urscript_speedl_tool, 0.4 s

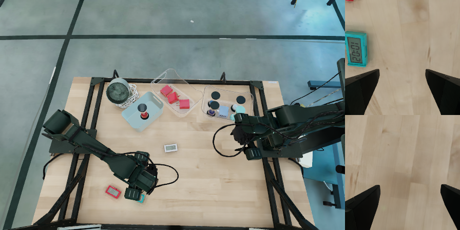R 271 763 225, -41 91 -6, -14 1 99, 65. L -130 863 94, 9 100 -1, 17 -1 99, 65. Camera 935, 1 91 41, 100 -1 0

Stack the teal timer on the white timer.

speedl(in_tool([0.000, 0.000, 0.000, 0.00, 0.00, 0.00]), a=5) # right
rq_move(46) # right
speedl(in_tool([0.030, -0.168, 0.049, 0.04, 0.02, 0.30]), a=5) # left
rq_move(45) # left
